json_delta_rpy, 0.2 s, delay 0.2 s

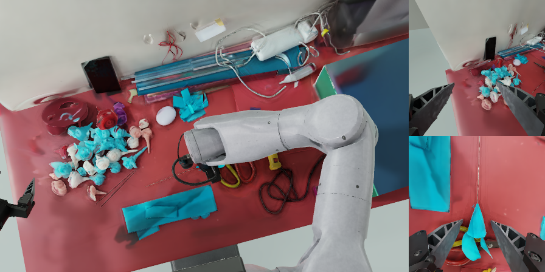R 327 -65 24, 0 1 -100, 99 13 0, 53. L 359 397 203, 75 -31 -58, -40 -92 -2, 83. Camera 111 -6 1274, 23 -5 -97, -23 -97 0

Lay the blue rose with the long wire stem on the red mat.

{"right": {"position": {"x": 0.4, "y": -0.2, "z": 0.4}, "rotation": {"roll": 0.0, "pitch": 0.2, "yaw": -0.1}, "grip": 0.11}}
